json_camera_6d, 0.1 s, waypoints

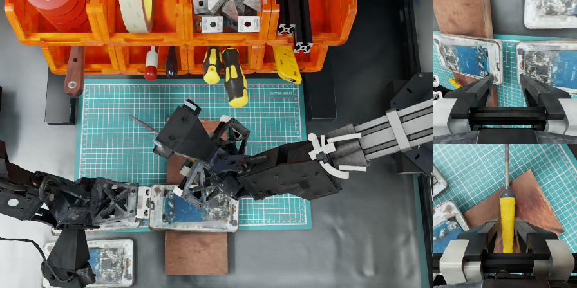R -41 20 647, -45 -12 88, 54 -83 16, 19. L -144 104 618, 39 21 89, -92 6 39, 38. Camera 689, 3 -18 -98
{"right": {"position": [-0.041, 0.020, 0.647], "rotation": [-0.714, -0.547, -0.437, 0.537, -0.828, 0.160], "gripper": 0.019}, "left": {"position": [-0.144, 0.104, 0.618], "rotation": [-0.032, 0.976, -0.215, -0.919, 0.056, 0.391], "gripper": 0.038}}

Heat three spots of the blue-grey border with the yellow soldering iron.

{"right": {"position": [-0.044, 0.014, 0.656], "rotation": [-0.710, -0.551, -0.439, 0.543, -0.825, 0.157], "gripper": 0.000}, "left": {"position": [-0.144, 0.105, 0.617], "rotation": [-0.031, 0.975, -0.219, -0.915, 0.060, 0.400], "gripper": 0.039}}
